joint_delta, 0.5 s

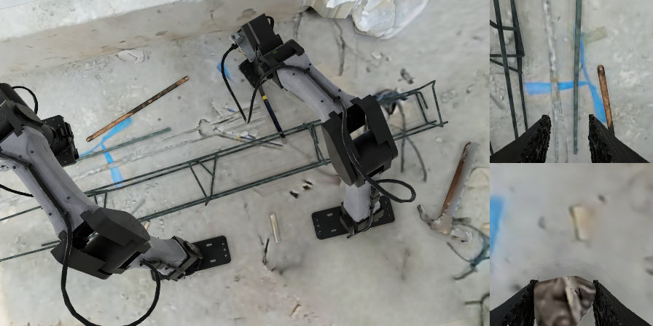R joints 18 117 80 -33 -4 -9, 429 -63 20, 30 16 -94, 45 -89 0, 43. L joints 29 108 100 -82 -3 -66, 305 387 147, -3 5 -100, 100 8 -2, 32. Camera 115 39 1004, 8 -2 -100, -24 -97 0

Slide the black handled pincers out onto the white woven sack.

R540565628414412286457 L497478502484497497501
